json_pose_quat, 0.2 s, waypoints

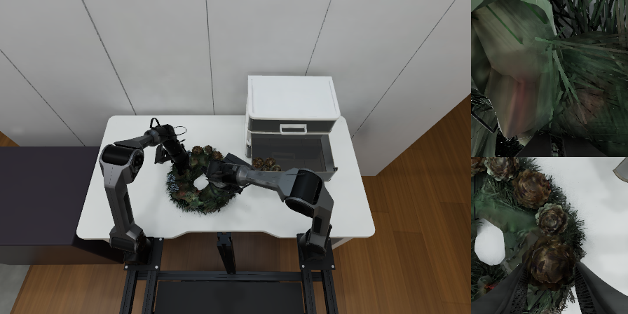R 212 6 149, 27 -5 -96, -53 -84 -11, 36. L 318 153 51, -22 -33 -92, 96 10 -27, 1. Camera -184 -22 1040, 49 -2 -87, -2 -100 1
{"right": {"position": [0.212, 0.006, 0.149], "rotation": [0.017, -0.949, 0.283, -0.136], "gripper": 0.036}, "left": {"position": [0.318, 0.153, 0.051], "rotation": [0.025, 0.641, 0.740, -0.203], "gripper": 0.001}}

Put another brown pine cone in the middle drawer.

{"right": {"position": [0.240, -0.033, 0.201], "rotation": [0.055, -0.940, 0.279, -0.189], "gripper": 0.000}, "left": {"position": [0.303, 0.164, 0.027], "rotation": [-0.008, 0.643, 0.738, -0.204], "gripper": 0.003}}
